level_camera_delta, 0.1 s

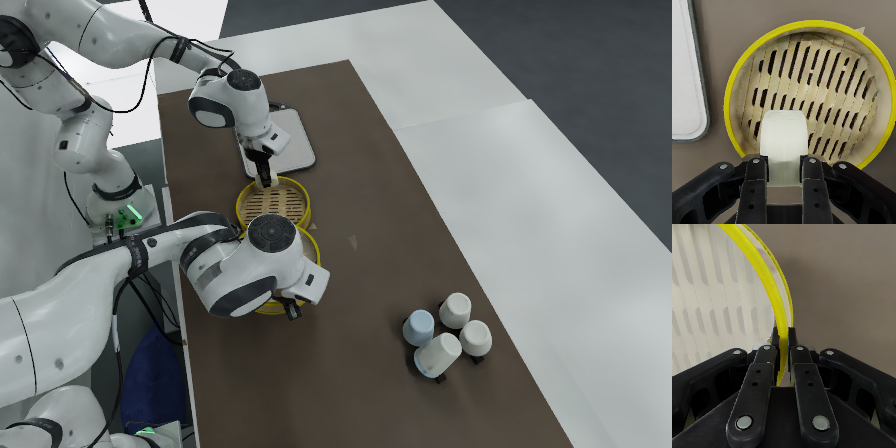R -106 827 345, -4 99 10, 40 11 -91, 9. L -200 869 731, -1 100 2, 29 2 -96, 25. Camera 1003, 0 83 56, 100 0 0

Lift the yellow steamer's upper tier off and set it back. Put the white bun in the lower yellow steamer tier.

R500500500500500500491 L512522474498496499475
